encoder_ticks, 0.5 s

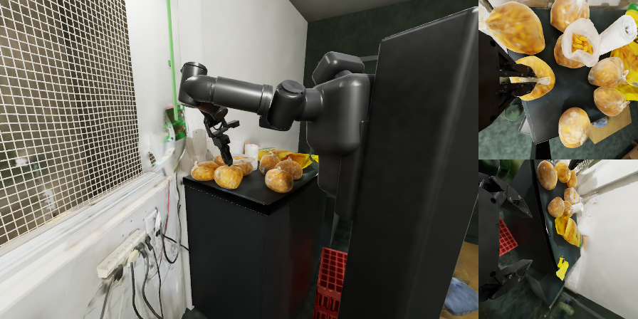R joints 25 -22 -74 -152 -6 72 88, 267 -442 255, 77 29 -57, 36 -93 1, 103. L joints 46 108 42 -111 53 43 -45, 443 319 127, 13 -31 -94, -92 -39 0, 11. Camera -599 519 416, 94 -23 -25, -24 -97 0
2332,1797,1201,315,1984,2869,3052,103,2572,3282,2527,783,2652,2536,1532,11

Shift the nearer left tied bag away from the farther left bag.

2332,1797,1201,315,1984,2869,3052,103,2574,3267,2579,759,2659,2593,1528,0
